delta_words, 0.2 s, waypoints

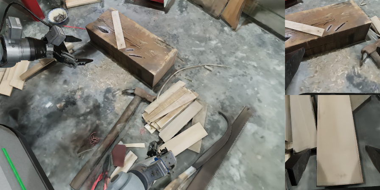R 104 768 87, 49 76 43, 51 16 -85, 86. L -195 547 411, 72 56 41, 51 -2 -86, 101. Camera 793, 0 92 40, 100 0 0

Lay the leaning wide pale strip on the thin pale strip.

R right 1 down 1 away 1 tipaway 0 close 1
